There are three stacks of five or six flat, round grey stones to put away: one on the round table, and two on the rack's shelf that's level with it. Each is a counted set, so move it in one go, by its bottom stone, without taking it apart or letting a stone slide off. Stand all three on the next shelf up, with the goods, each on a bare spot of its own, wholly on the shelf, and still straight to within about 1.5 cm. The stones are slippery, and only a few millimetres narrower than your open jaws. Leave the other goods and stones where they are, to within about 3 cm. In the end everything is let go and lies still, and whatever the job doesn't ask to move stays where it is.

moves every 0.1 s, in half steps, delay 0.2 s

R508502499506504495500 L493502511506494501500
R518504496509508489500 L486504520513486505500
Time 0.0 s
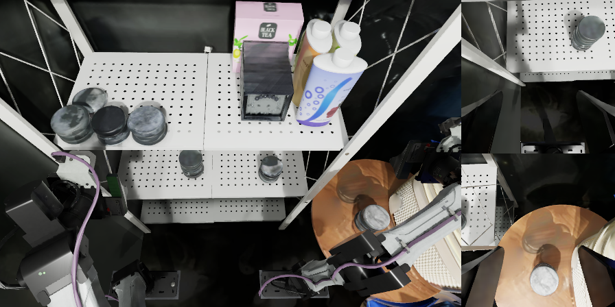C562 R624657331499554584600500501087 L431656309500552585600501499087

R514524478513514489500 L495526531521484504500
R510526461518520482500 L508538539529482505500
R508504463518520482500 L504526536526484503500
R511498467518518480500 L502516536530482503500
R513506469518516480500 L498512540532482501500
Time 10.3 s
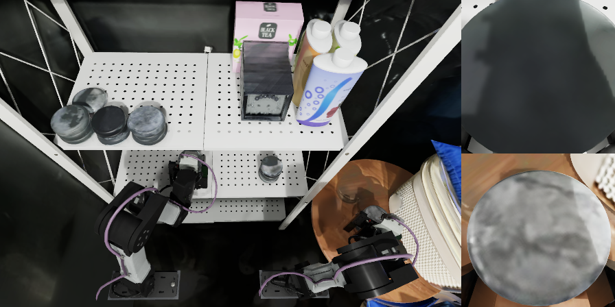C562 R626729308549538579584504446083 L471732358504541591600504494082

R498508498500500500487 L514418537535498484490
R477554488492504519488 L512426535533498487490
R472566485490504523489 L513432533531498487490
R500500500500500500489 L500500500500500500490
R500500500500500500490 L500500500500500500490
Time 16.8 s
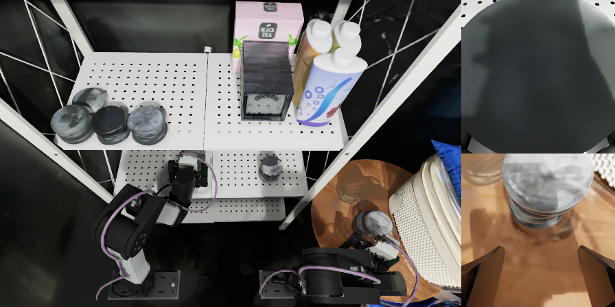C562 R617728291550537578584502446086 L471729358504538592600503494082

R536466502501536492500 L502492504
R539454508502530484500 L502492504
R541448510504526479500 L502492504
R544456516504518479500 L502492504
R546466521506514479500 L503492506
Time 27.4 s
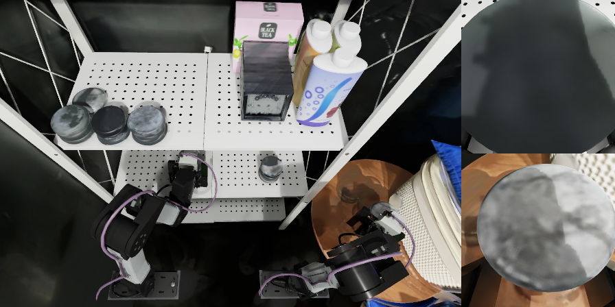C562 R628723308563529572576499435083 L471729358504538592600503494082

R502494502 L505476514508500497490
R502494502 L508468517512500495490
R504494502 L508460519514500495490
R504494500 L508454523513500493490
R504494500 L509448525515500492490
R502494502 L509448525515500492490
R502494502 L508452521516500494490
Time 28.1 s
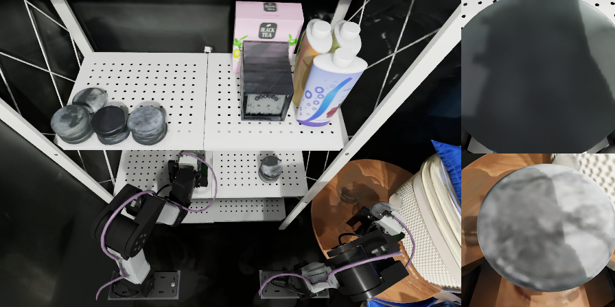C562 R628723308562529573576498435083 L471729358504538592600503494082

R502494502 L506456517514500495490
R504494500 L506456517514500495490
R504494500 L506456517514500495490
R504494500 L506456517514500495490
R502494502 L506458517514500495490
R502494502 L506462516512500495490
R504494500 L503474512508500495490
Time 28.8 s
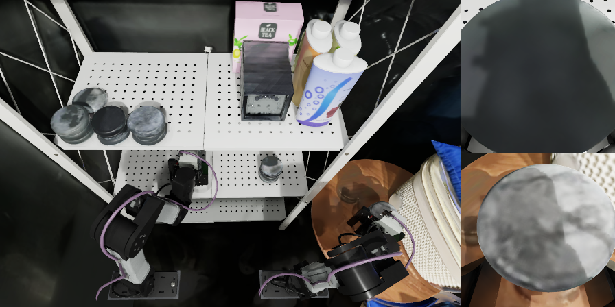C562 R628723308562529573576498435083 L472726360505535593600502494082

R504494500 L501488506
R504494500
R502494502
R504494502
R502494502 L501496492500502500490
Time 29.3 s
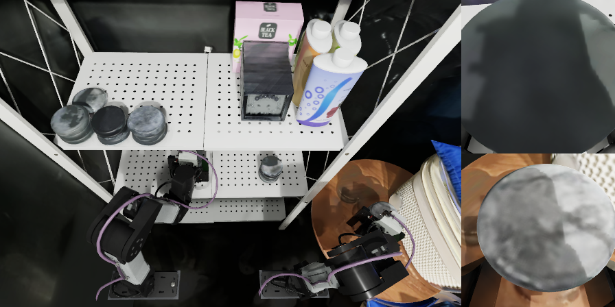C562 R628723308562529573576498435083 L472723361505532594600501494082

R504494500 L500494484496504502490
R504494500 L493490456490508503490
R504494500 L487488429486512505490
R502494502 L482490407483516508490
R502494502 L481504395479516510490
R502494500 L481522397475516513490
R504494500 L483528395473518513490
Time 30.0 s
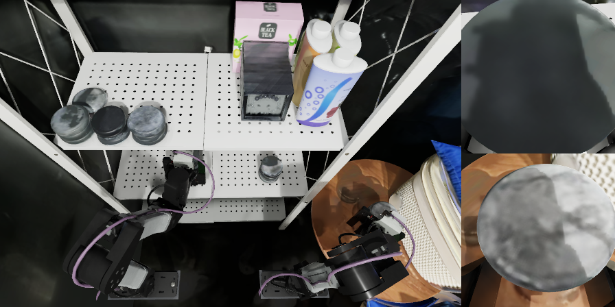C562 R628723308562529573576498435083 L470712353509532594600500491082

R502494500 L485530393473520513490
R502494502 L488532403473518513490
R502496500 L488522401475518513490
R502496500 L487514397475520513490
R502496500 L485504389475522513490
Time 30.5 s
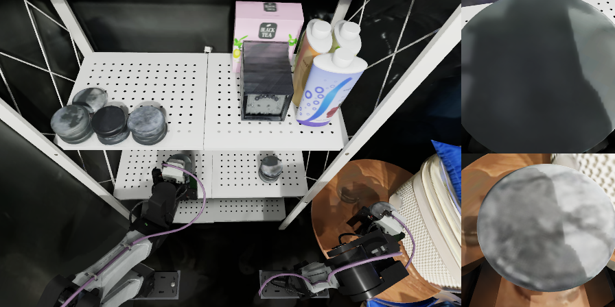C562 R628723308562529573576498435083 L467705337514535593599501484082

R502494502 L485496391475522513490
R502496502 L487484397475524513490
R502494500 L492460402477526510490
R502496500 L497422416485524508490
R502496500 L501396428492524503490
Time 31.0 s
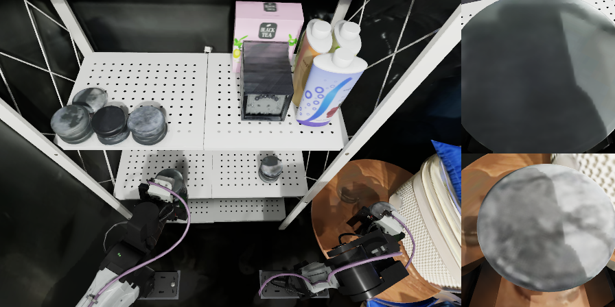C562 R628723308562529573576498435083 L462695319523537590597501475082

R502496502 L504386441494522503490
R502496500 L505392449494520503490
R502494500 L506398461490516505490
R502494500 L509400471489512507490
R502496502 L517400490487510507490
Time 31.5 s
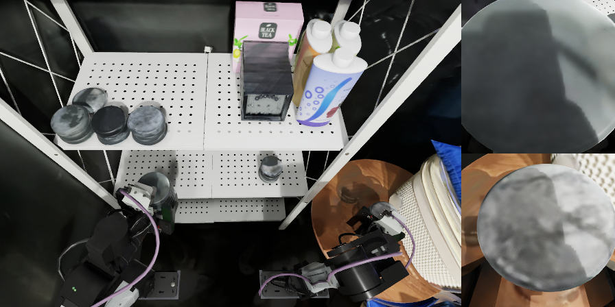C562 R628723308562529573576498435083 L460666307531529590595500467082

R502494502 L522400504487508507490
R502494500 L527400523489502507490
R502494500 L534400537491498507490
R502494500 L548406557490498505490
R502494502 L556412573490496503490
